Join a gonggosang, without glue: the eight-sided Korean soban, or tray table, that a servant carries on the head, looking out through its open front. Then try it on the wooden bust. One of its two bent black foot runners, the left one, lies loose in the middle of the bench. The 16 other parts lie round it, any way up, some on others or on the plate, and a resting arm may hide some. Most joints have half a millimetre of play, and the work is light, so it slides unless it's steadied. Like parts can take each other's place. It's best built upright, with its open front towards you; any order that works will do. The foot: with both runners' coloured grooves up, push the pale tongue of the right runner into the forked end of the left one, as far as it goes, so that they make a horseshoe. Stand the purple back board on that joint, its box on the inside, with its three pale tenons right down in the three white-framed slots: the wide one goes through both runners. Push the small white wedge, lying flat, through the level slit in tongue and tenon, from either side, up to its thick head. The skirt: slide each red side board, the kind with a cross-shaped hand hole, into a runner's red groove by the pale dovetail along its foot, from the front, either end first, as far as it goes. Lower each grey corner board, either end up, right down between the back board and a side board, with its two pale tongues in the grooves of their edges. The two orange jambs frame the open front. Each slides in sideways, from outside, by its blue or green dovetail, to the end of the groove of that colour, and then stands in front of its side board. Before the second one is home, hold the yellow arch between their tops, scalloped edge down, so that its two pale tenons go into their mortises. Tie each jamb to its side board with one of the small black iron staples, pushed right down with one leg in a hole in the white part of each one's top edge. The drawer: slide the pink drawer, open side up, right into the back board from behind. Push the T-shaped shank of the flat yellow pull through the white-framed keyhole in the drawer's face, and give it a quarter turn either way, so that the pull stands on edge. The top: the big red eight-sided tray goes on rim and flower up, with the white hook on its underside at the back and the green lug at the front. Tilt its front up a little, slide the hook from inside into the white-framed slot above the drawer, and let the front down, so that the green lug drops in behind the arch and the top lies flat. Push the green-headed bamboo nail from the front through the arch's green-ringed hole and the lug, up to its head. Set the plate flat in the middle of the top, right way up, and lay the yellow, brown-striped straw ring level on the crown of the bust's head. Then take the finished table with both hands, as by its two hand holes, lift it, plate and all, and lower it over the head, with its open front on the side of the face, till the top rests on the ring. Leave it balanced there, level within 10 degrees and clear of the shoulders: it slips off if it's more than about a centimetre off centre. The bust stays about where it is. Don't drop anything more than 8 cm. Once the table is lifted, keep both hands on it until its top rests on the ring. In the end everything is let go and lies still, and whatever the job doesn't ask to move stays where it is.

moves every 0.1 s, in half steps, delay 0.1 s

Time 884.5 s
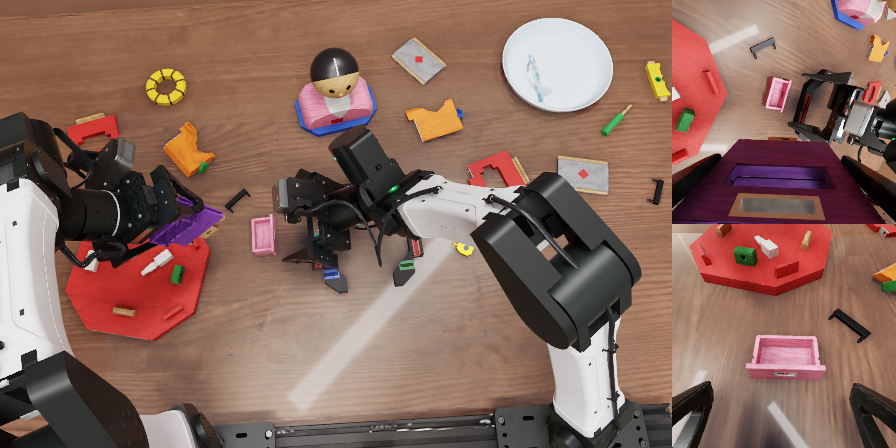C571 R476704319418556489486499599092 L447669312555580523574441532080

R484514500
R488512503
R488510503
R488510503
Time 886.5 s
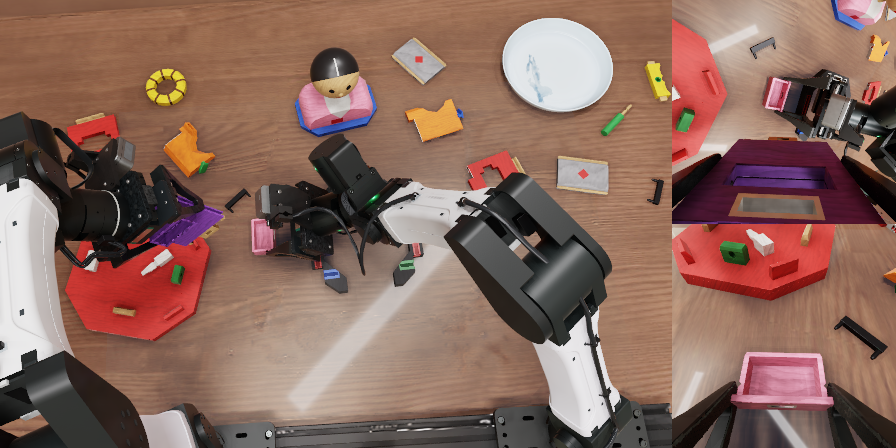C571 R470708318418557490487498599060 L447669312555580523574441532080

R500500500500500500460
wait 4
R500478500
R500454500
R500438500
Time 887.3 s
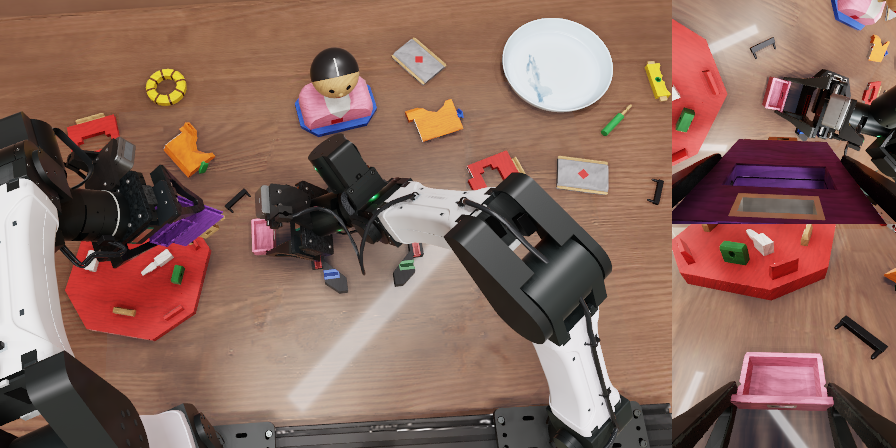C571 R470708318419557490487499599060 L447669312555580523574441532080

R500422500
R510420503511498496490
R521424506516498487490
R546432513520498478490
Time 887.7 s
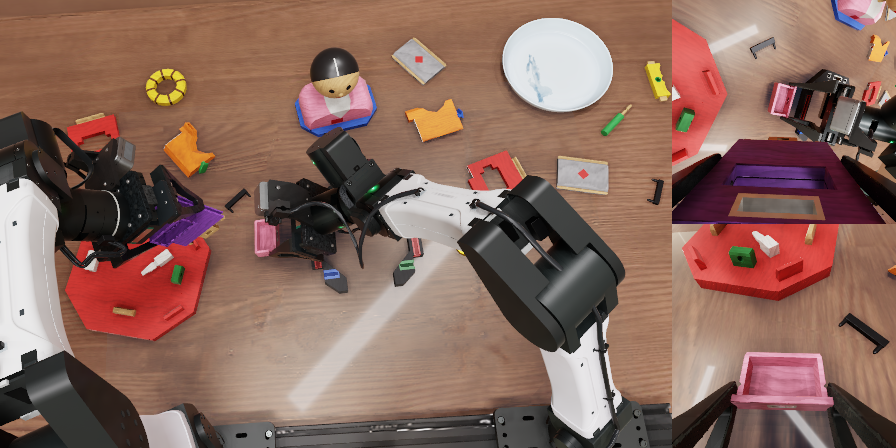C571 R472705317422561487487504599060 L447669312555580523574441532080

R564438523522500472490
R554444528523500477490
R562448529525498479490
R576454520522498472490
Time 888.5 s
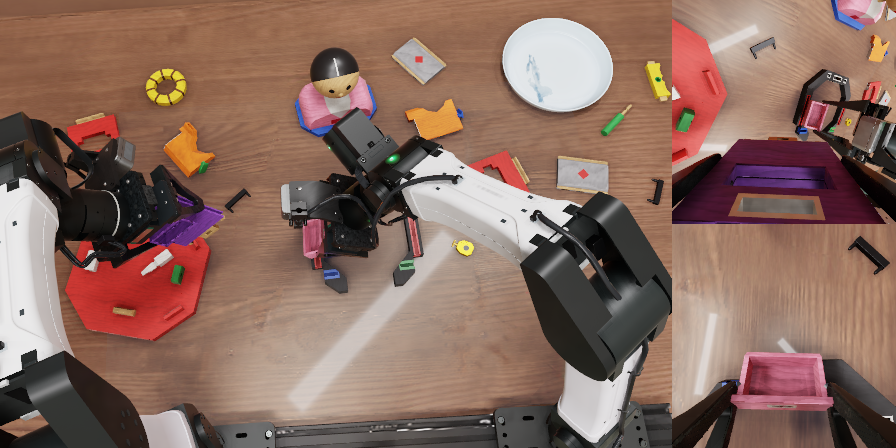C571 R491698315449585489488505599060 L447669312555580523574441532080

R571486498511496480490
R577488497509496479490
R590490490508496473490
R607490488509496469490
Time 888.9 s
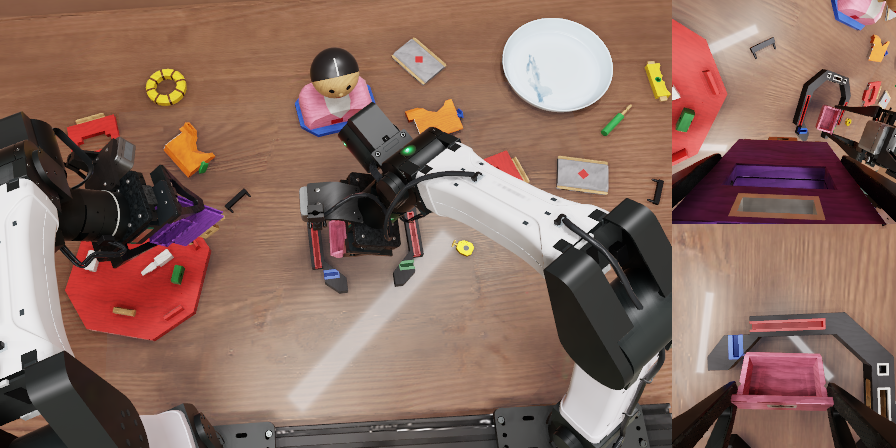C571 R501697314460591490488505599060 L447669312555580523574441532080

R587488493509496476490
R589490494509494476490
R597494490507494472490
R610494487508494468490
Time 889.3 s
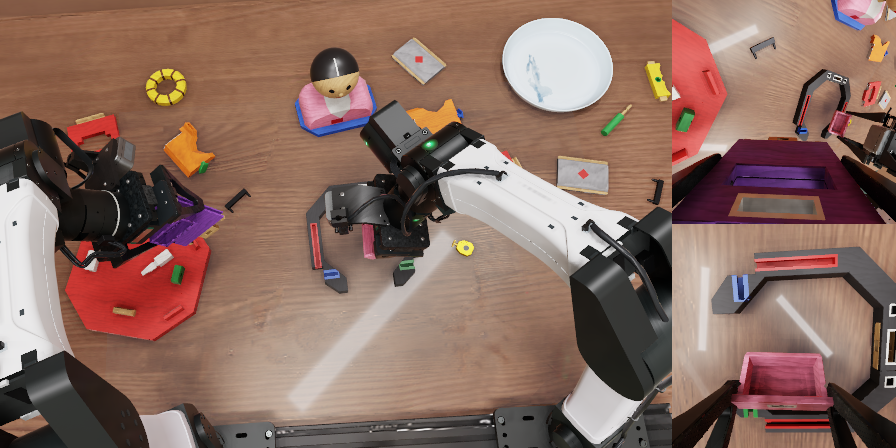C571 R512697314473596492488505599060 L447669312555580523574441532080

R590492490508494473490
R591494488508494473490
R598496486506496469490
R612498484505496465490
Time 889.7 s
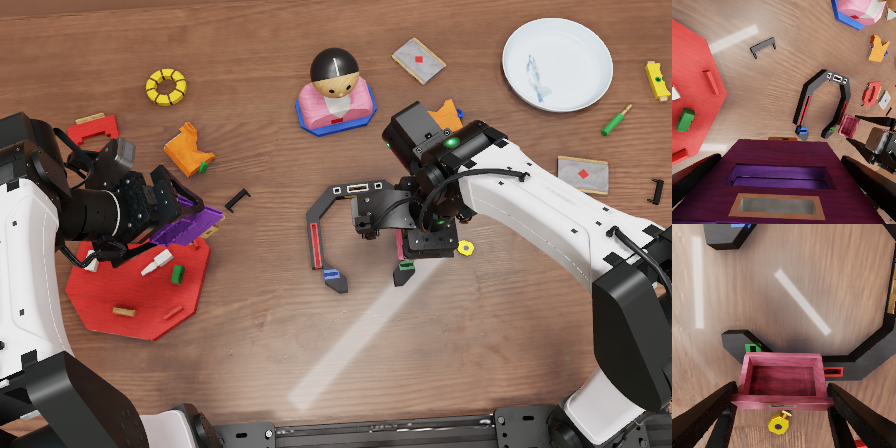C571 R522696313485599494488504599060 L447669312555580523574441532080

R586496489506496474490
R587498487505494471490
R595498483505494468490
R606500482503496464490
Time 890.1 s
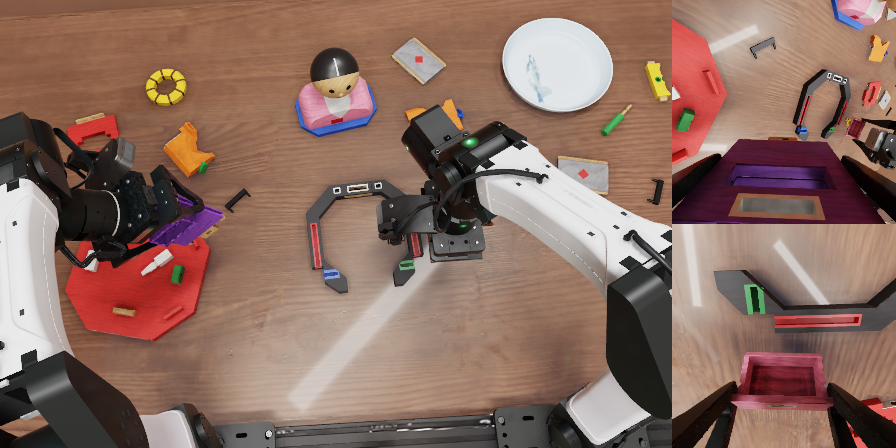C571 R534697313499600495488504599060 L447669312555580523574441532080

R611500483504496460490
R611500483505494458490
R598500483504494463490
R588504486504496463490
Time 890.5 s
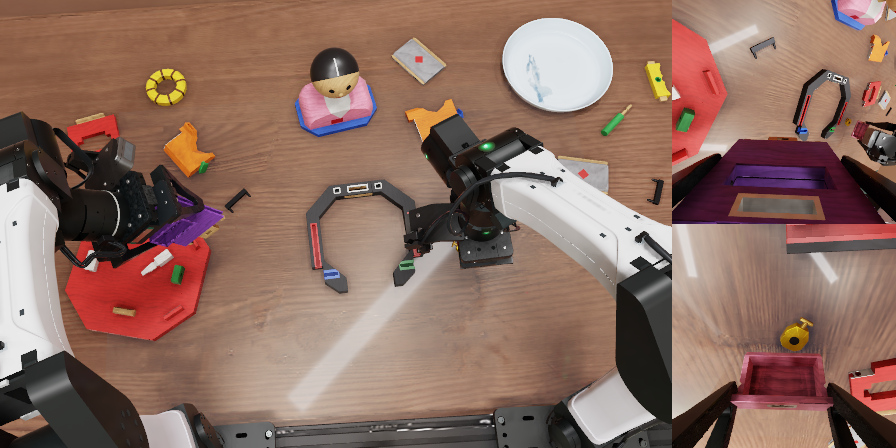C571 R548699312518598497489505599060 L447669312555580523574441532080

R577508487503498464490
R571512488502498466490
R564512487501500467490
R552512485497502475490
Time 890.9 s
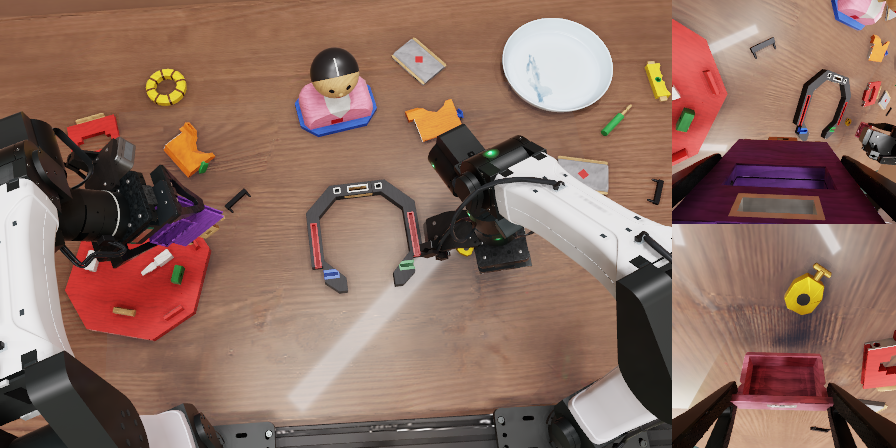C571 R556700311533595500488504599060 L447669312555580523574441532080

R548514485497502475490
R545514482497502475490
R545514482497500475490
R532512485498500480490
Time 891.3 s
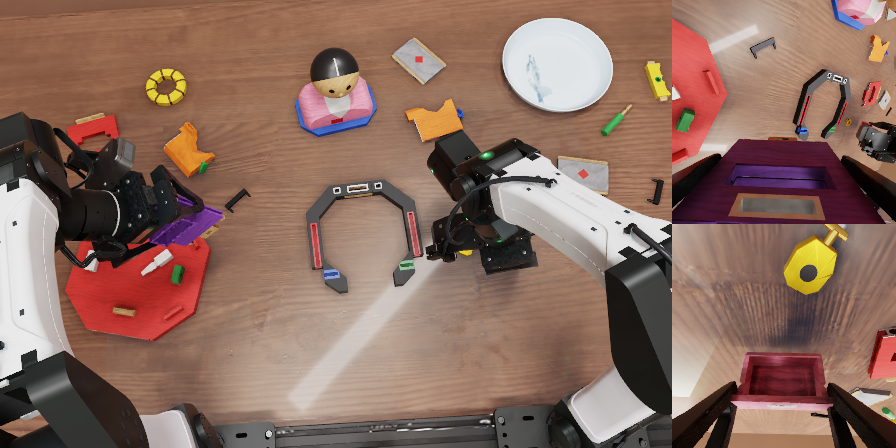C571 R560701312541591500489505599060 L447669312555580523574441532080

R522510489498498486490
R513510493500498490490
R510508490499496492490
R513506487496498492490
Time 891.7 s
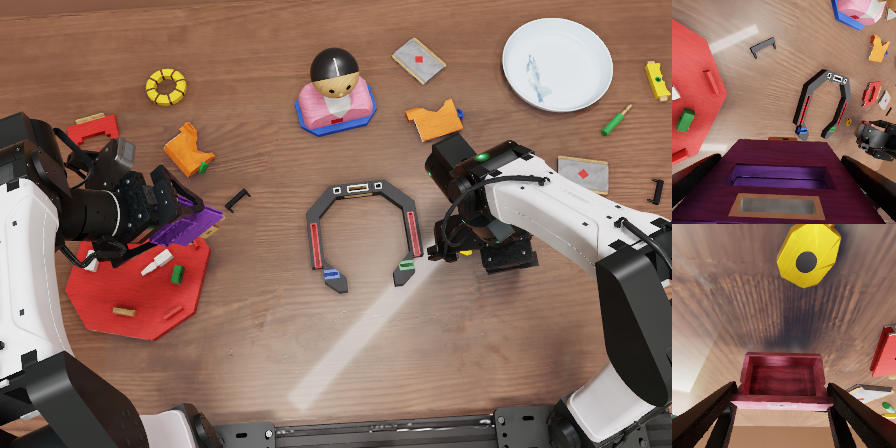C571 R561702312545589501490504599060 L447669312555580523574441532080

R517506485496498492490
R516504487496498492490
R516504487496498492490
R516504487495498493490
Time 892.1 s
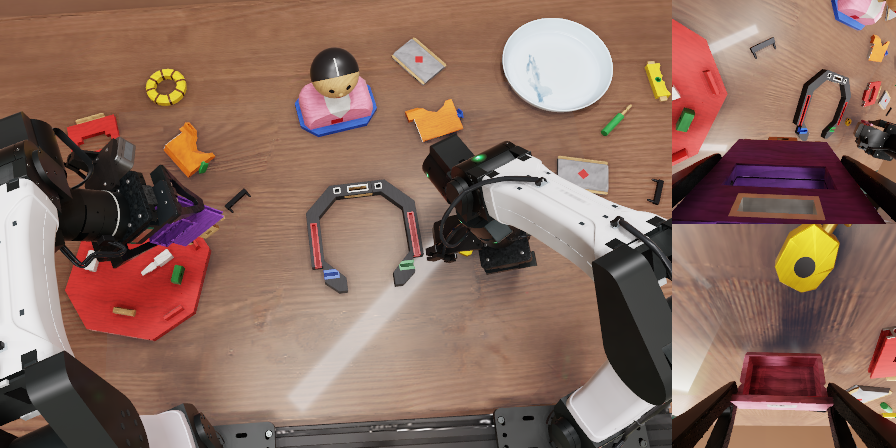C571 R561703313546589502489503599060 L447669312555580523574441532080

R514504486497500495490
R512504489
R508502493
R504498498
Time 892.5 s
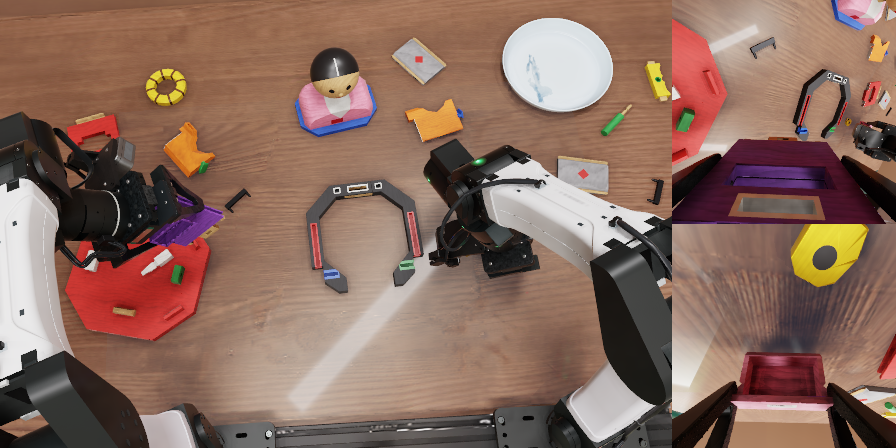C571 R562703311547588501489505599060 L447669312555580523574441532080

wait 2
R500504500
R500510500
R500512500
R500512500
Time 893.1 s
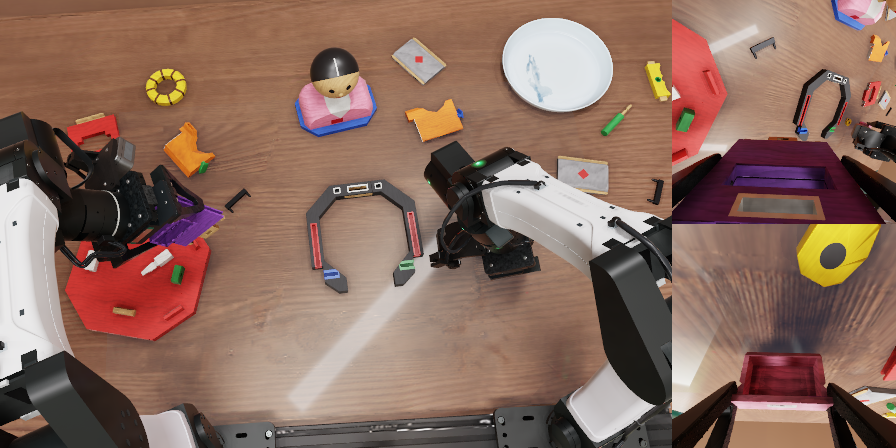C571 R562704311548588501489505599060 L447669312555580523574441532080

R501512498
R501512498
R501512498
R500512500
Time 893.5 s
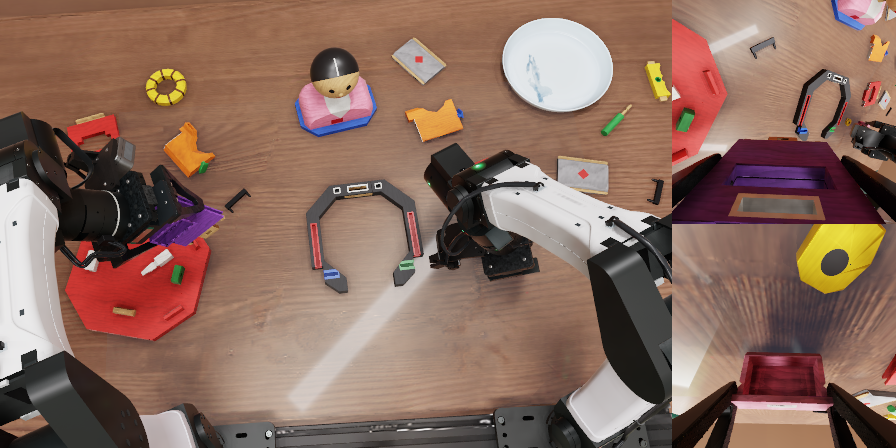C571 R562705311548588502489504599060 L447669312555580523574441532080

R501510498
R501508498
R501506498
R500504500
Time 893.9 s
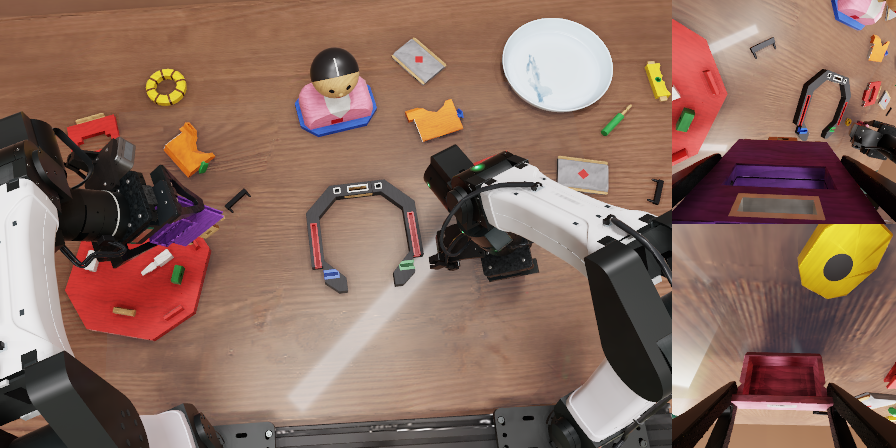C571 R562706311548588501489505599060 L447669312555580523574441532080

R500504500
R500504500
R500504500
R500500500
hold
R500498500
R497496500
R497496500
R499498502502500501528
R499498502502500501528
R499496502500500500523
hold
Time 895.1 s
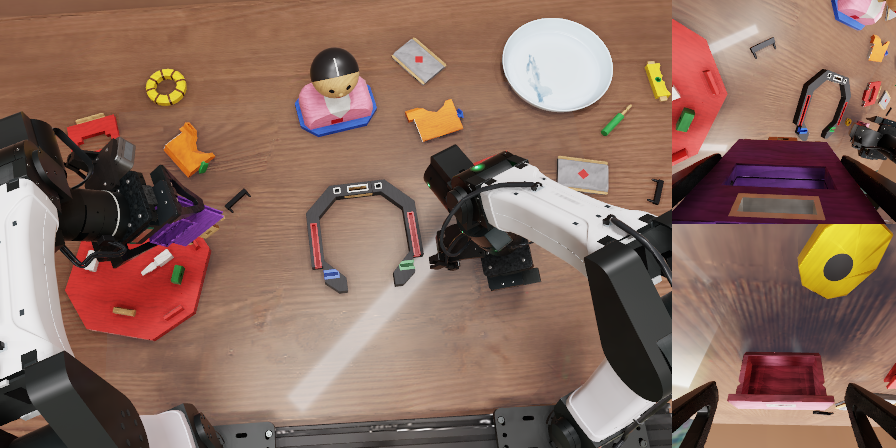C571 R562706311548588501489505599086 L447669312555580523574441532080

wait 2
R486478512505500507500
R474460520510502510500
R468450521510502510500
R463446521511502512500
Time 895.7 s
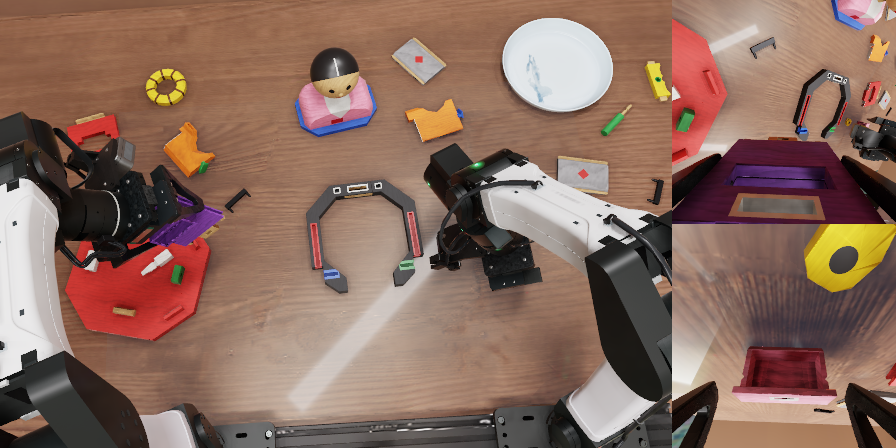C571 R562704311548588500489506599086 L447669312555580523574441532080

R462444513511502512500
R460442512511502512500
R468454511508516512479
R478470511508528512479
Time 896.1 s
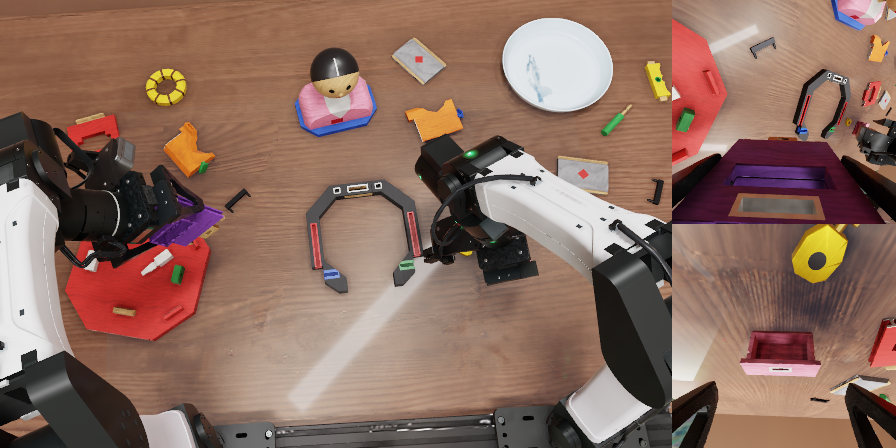C571 R559698311548588500489506599081 L447669312555580523574441532080

R484476510510542513489
R484478508509548515500
R487478510510554516500
R486478512512556514500
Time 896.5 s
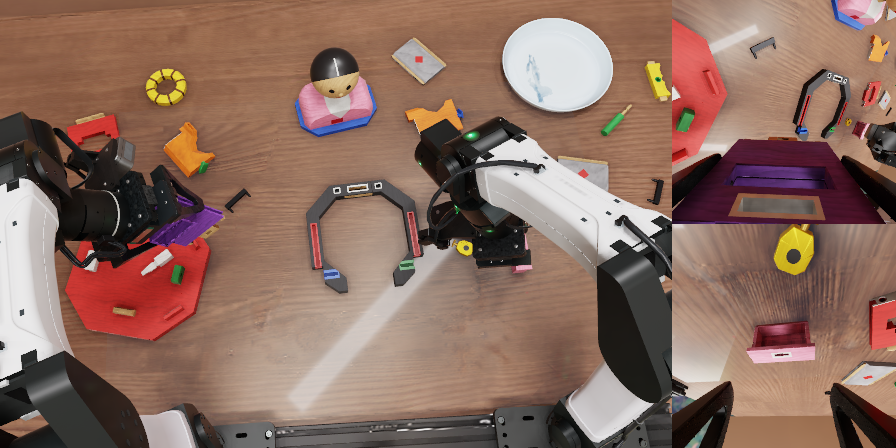C571 R558694311546589495503504600066 L447669312555580523574441532080

R487480513512558514500
R490484513512558514500
R493484512510558516500
R493484512510558516500
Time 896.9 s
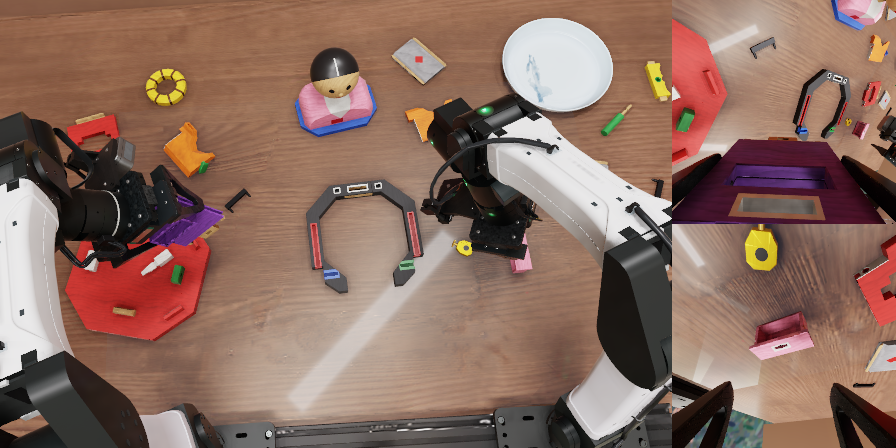C571 R559691313539591486533500594066 L447669312555580523574441532080

R494486513509558515500
R494486513509558515500
R496488515509558515500
R496488515510558513500
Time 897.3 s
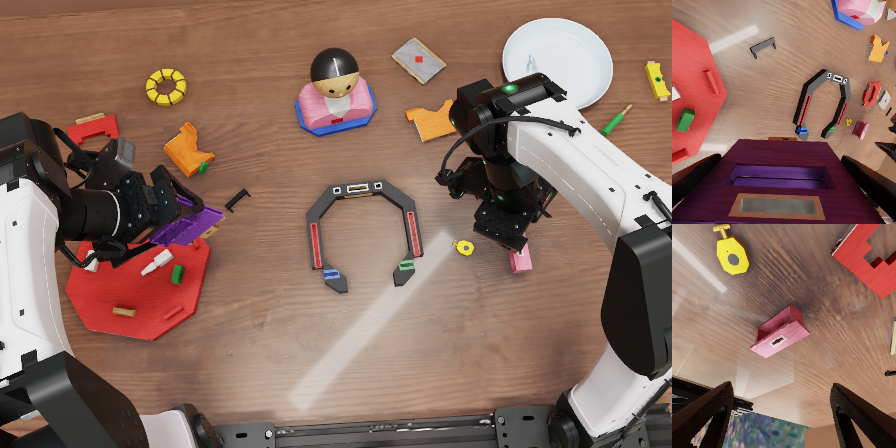C571 R561689314531593480558499582066 L447669312555580523574441532080

R496490515510558513500
R496490515510558513500
R495486519513556516500
R493482525519556518500
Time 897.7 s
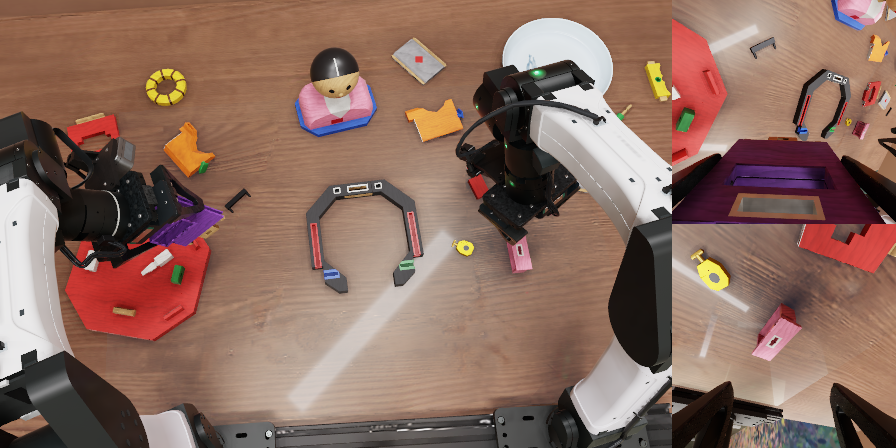C571 R563689316521595477578498563066 L447669312555580523574441532080

R494488513515556517500
R496494502509554515500
R494494495506542512500
R494494495508544512500
